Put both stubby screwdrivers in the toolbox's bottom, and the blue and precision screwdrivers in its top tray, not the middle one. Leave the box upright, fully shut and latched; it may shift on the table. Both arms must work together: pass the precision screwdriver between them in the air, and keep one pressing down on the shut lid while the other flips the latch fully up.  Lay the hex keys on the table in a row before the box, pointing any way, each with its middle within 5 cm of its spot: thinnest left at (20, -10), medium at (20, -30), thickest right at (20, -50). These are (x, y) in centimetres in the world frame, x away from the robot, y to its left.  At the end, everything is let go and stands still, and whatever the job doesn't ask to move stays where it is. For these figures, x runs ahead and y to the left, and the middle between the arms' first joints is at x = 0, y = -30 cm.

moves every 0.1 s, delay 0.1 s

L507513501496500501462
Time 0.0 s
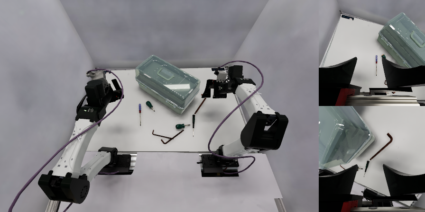C559 R573673372462578549593534517082 L437647365497542591597479513082

L515526503493501502462
L520536504490501503473
L520542504489500504500
L518539506490498504500
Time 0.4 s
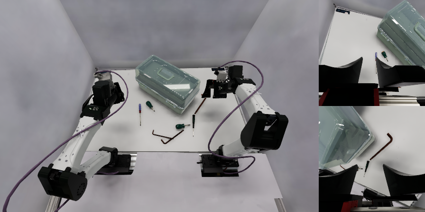C559 R573673372462578549593534517082 L443655365500550587598483510044

L516534506492497503500
L517533508492497503500
L517533509493497502500
L518531510494497502500
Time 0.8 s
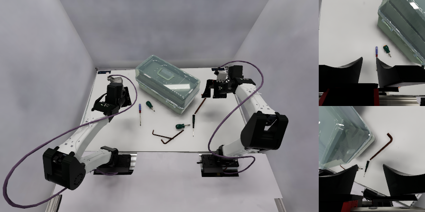C559 R573673372462578549593534517082 L449668365499562579599490510044

L519532510494497502500
L519531510494497502500
L518529510495497502500
L513518510498497501500
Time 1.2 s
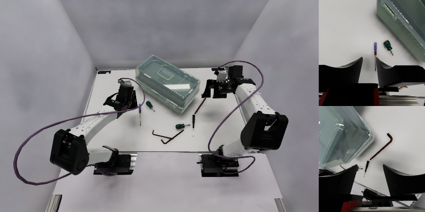C559 R573673372462578549593534517082 L455681365497571570599495509044

L512511511500497500500
L511506512501496499500
L512506512501497500500
L511504512501497500500
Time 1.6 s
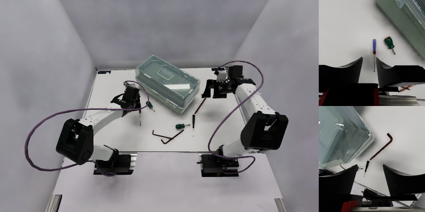C559 R573673372462578549593534517082 L458689365495576565600499509044

L511499514503497499500
L510495515504497499500
L509494515504497499500
L509495514504497499500
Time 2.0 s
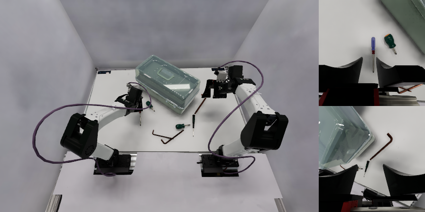C559 R573673372462578549593534517082 L460693365494578562600501509044

L509496514504497499500
L508495514504497499500
L507493514504497499500
L506490514505497498500
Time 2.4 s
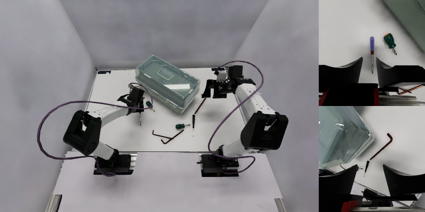C559 R573673372462578549593534517082 L461695365493579561600502509044

L505488513505497498500
L505489512505497498500
L505489512505497498500
L505489512505498499500
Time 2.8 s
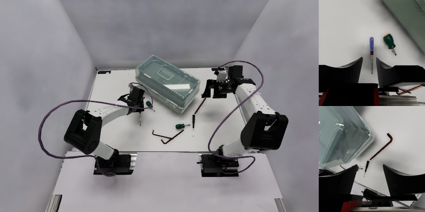C559 R573673372462578549593534517082 L462695366493579561600501509044

L504490510505498499500
L502494506503499499500
L500498502
hold
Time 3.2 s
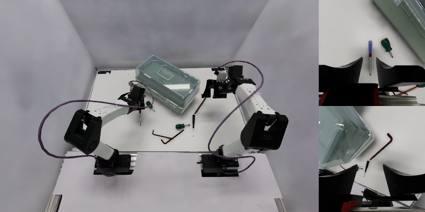C559 R573673372462578549593534517082 L463693368494577564599500511044

hold
R510505510505495504460 L499513505
R520510519509490507460 L499526510
R520510521510489508460 L499527509
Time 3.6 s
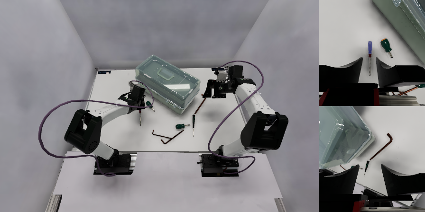C559 R573673372462578549592534517071 L463693368494577564599499511044

R519513528513486510460 L498531507
R513509533517482511461 L495529505
R507502530517483510478 L494524503
R509501537520483511500 L493522500
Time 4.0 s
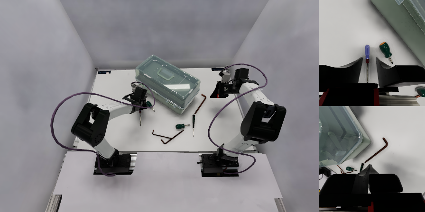C559 R582681378451572549587542527000 L465701373494576565599498511044

R508498542523481512500 L494518499
R505493538521484510500 L494514498
R505498539522484511500 L494515496498502502500
R502499538523483513500 L493516494497502502500
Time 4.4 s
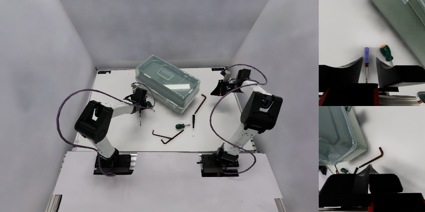C559 R585686387438561550579545542000 L465704375494575566599498512044

R499500546526480515500 L493516493497502502500
R499504549527480516500 L493517492496502502500
R489504542527479516500 L492515491496502502500
R479500536527479517500 L492514491496502502500
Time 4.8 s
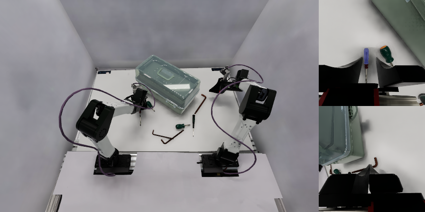C559 R586691398427547549568546557000 L465705375494575566599497512044

R467493525528479517500 L492513491496502502500
R458489516528479517500 L492513490496502502500
R450485505528479517500 L492513490496502502463
R449486497526479518500 L492512490496502502463
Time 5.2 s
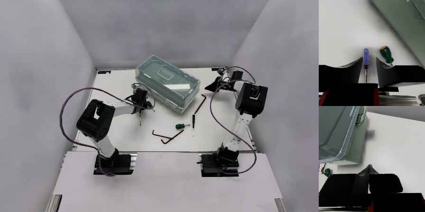C559 R579695407413524544550539577000 L465706376494574567599497512038

R463489494519483514500 L492511490496502502474
R480487497514488510500 L493513488495502502500
R490486498511491506500 L492513487494502503500
R495489497507494504500 L492513487494502503500
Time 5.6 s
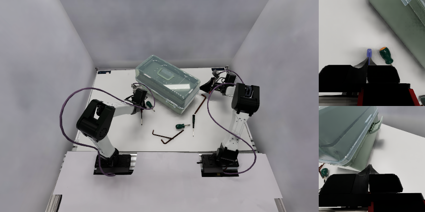C559 R569695406407509536537532587000 L465705377494573568599496512004

R496494496503495503500 L492513487493501503500
R496499495501496502500 L492505485493501503500
R496502495499496502500 L493498483493501503500
R496503495498497501500 L493498483493501503500
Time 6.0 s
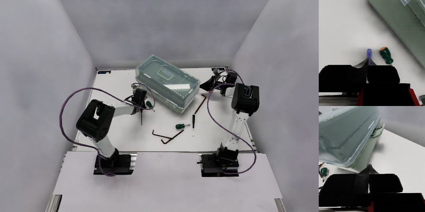C559 R569691407406504534534526590000 L465705377495573568599496511004

R497503496 L493493482493501503500
R498502497 L495488485495501502500
R498501499 L497485487496501502500
L499482491
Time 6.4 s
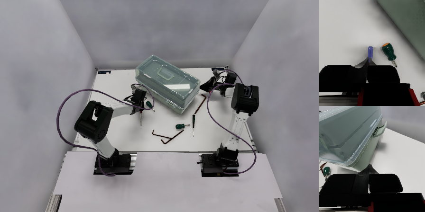C559 R568692406405504532531529590000 L463705373493576564599499511004

R500498501 L501480495
R501497502 L503477498
R501497502 L505475501503500498500
R501496503 L506474502504500498500
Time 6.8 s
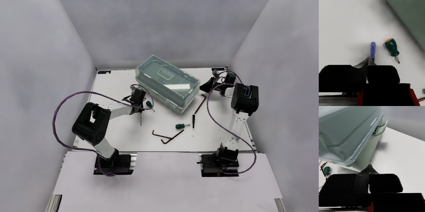C559 R568693405405504531531530590000 L462704370492579561599502511004

R501496503 L507476504504500498500
R502496503 L507478505504501498500
R501496503 L507480507504500498500
R501496503 L507480508505500498500
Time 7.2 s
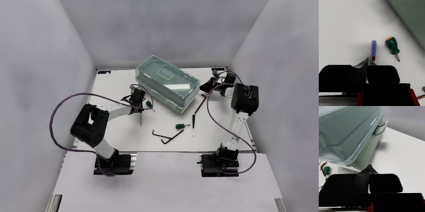C559 R568693405405504531531530590000 L461703368492579561599502511004

R501496503 L508479508505500498500
R501497502 L508479509505500498500
R501498501 L506481508505500498500
L505487505504500498500
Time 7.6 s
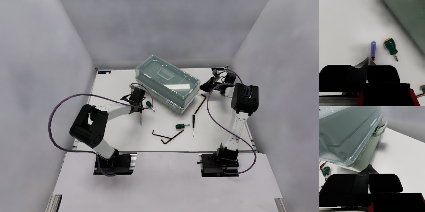C559 R568693406405504531531529591000 L462700370492578562599501511004

L502496500
L501502499
L499503499
L499503499
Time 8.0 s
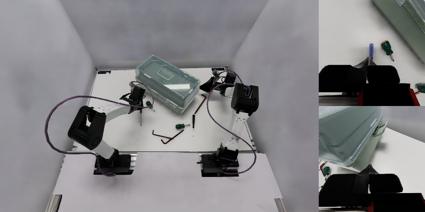C559 R568693406405504531531529591000 L463697371494576564599499511004

L499503499
L499503499
L499503499
L499503499
L499503499
L499503499
L499503499
L499503499499500501539
L499503499499500501539
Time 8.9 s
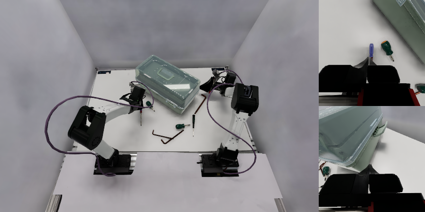C559 R568693406405504531531528591000 L463697371494576564599499511009

L499503499499500501529
L500503499
L500503499
L500503499
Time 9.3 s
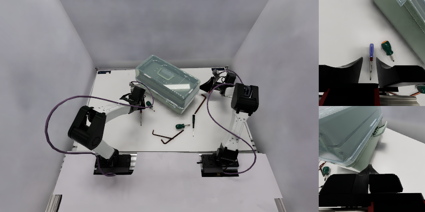C559 R568693406405504532531528591000 L463697371493576564599499511043

hold
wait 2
L502509501
L504519503500502500500
L505522505
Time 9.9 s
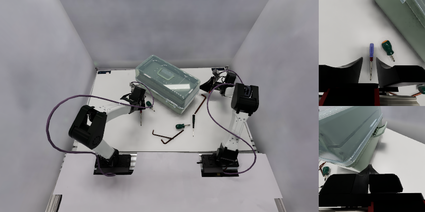C559 R568692406405504532531528591000 L463699371493577563599500511043

L506519506501503499500
L506511508503503498500
L506506510504503497500
L505506508504503498500
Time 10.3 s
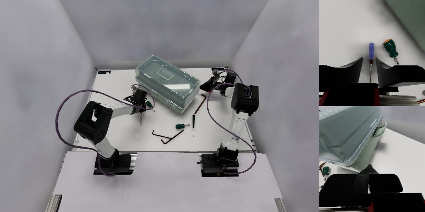C559 R568692406405504532531528591000 L463705371492578562599502511043

L504507507503503498500
L503506505502502498500
L503504505502502499500
L503502504502503499500
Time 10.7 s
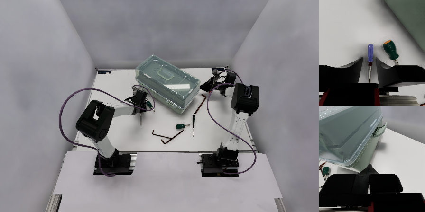C559 R568692406405504532531528591000 L464708372492577563599501511043

L502502503502503499500
L502501503501502499500
L502501502
L502500503501502499464
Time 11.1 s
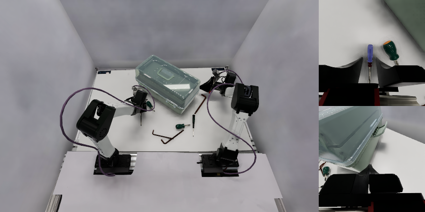C559 R568692406405504532531528591000 L464708372493577563599501511043

L502499503501502499464
L502499503501502499474
L502499502501502499491
L502500501501502499491
